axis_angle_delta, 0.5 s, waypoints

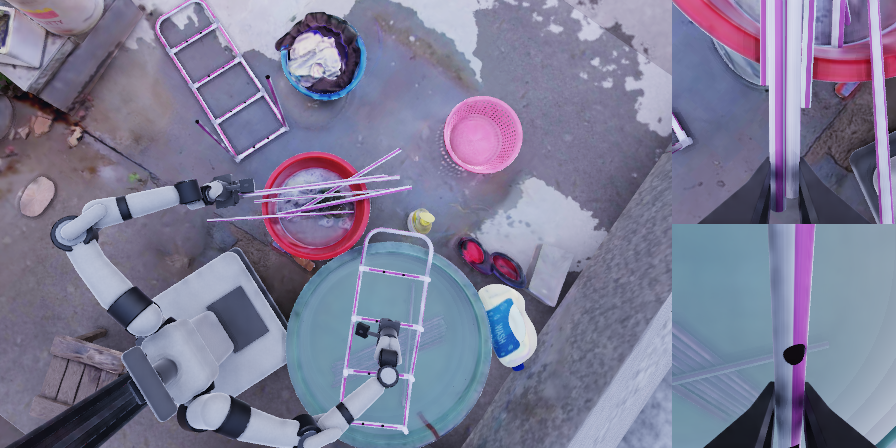R 532 -302 239, 23 17 -96, 65 71 28, 16. L 357 339 357, 29 -21 -93, -44 -89 6, 15. Camera 523 29 1664, 3 4 -100, 83 -55 1

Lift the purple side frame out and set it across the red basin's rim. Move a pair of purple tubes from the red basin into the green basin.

right position: 0.2 -1.4 3.3; rotation: -0.91 0.40 -0.03 4.6; gripper: 0.0
left position: -0.3 -0.1 1.4; rotation: -0.88 0.48 -0.06 0.4; gripper: 0.0
